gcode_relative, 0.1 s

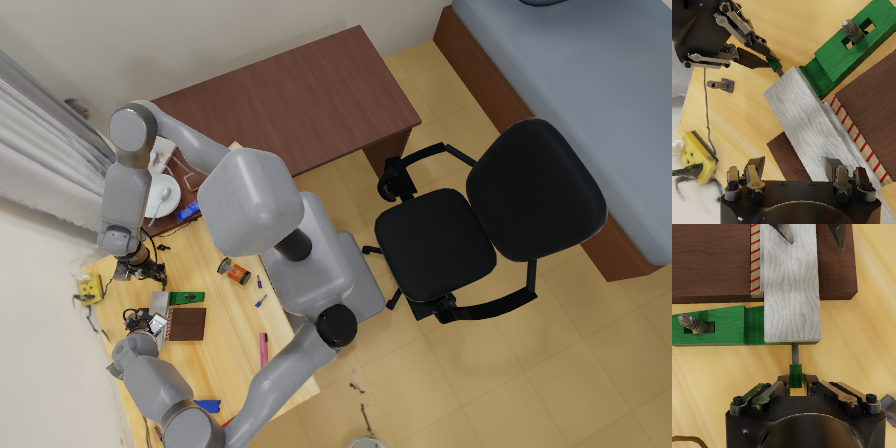R 484 -206 -1, 11 24 -96, 91 -42 -1, 14. L 557 -89 47, 26 -46 -85, -42 74 -53, 63. Camera -7 210 1188, -13 -28 -95, -90 43 0

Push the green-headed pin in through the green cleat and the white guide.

T1 G91 G1 X1.4 Y2.1 Z-0.1 A0.2 B0.1 C-0.2 S0.0
T2 G91 G1 X0.0 Y0.0 Z0.0 A0.0 B0.0 C0.0 S63.1
